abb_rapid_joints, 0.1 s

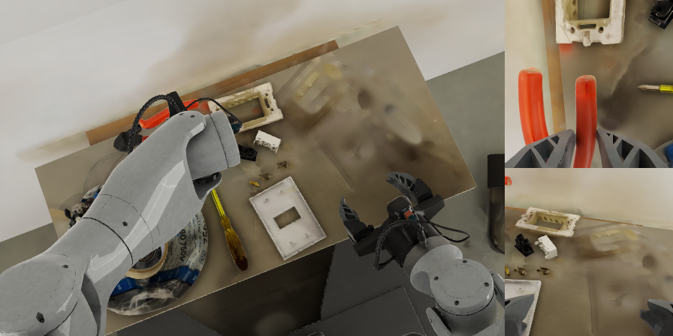R joints -137 -75 87 -107 8 3 -2, 261 -213 140, 81 11 -58, 15 -99 3, 79. L joints 39 -79 4 -59 0 49 -27, 472 28 96, 37 4 -93, -93 3 -37, 14. Camera 119 40 1276, 21 -8 -97, -36 -93 0
T_ROB_R: MoveAbsJ [-137.3,-75.4,87.4,-107.4,8.0,2.9,-1.7], vmax, fine, tool0;
T_ROB_R: g_MoveTo 78.8;
T_ROB_L: MoveAbsJ [39.4,-78.5,3.7,-58.9,0.0,48.6,-26.5], vmax, fine, tool0;
T_ROB_L: g_MoveTo 14.2;

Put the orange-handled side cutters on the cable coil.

T_ROB_L: MoveAbsJ [39.3,-78.4,3.7,-59.3,0.0,48.8,-26.5], vmax, fine, tool0;
T_ROB_L: g_MoveTo 0.0;
